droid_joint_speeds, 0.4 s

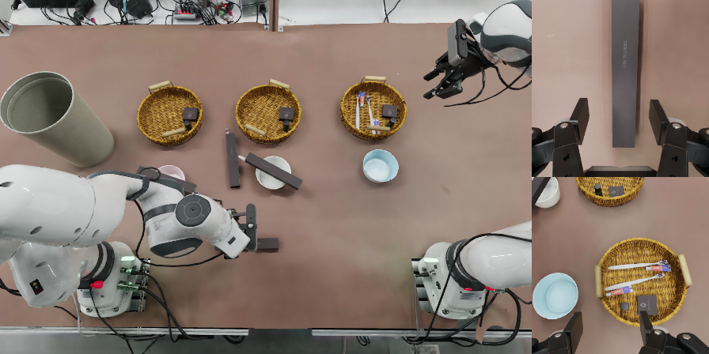R joints 17 -11 -17 -136 27 127 -96, 484 -440 271, 6 41 -91, 99 -16 0, 60. L joints -58 -1 -25 -162 -10 171 16, 70 122 81, 0 -17 -99, -100 -3 0, 59. Camera -93 26 1054, 35 1 -94, 0 -100 -1

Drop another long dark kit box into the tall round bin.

[0.00, 0.00, 0.00, 0.00, 0.00, 0.00, 0.00, 0.31, -0.01, -0.01, 0.01, 0.00, -0.01, -0.01, 0.00, 0.32]
